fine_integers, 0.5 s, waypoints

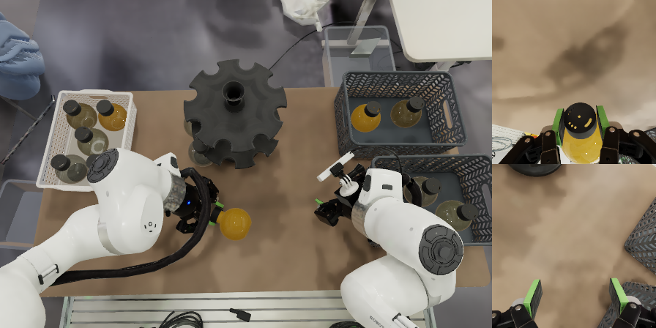R 473 -221 109, 46 18 -87, 60 -78 15, 85. L 429 77 60, -9 -46 -88, 88 -45 14, 41. Camera 292 -5 862, 32 0 -95, -1 -100 0
47300,-22053,10885,-28388,-10280,-8055,8467,42851,7686,6050,23552,13955,-4586,4084

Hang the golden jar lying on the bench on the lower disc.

47299,-22053,10885,-28388,-10281,-8055,8461,46790,7421,9557,26868,10858,2635,3127
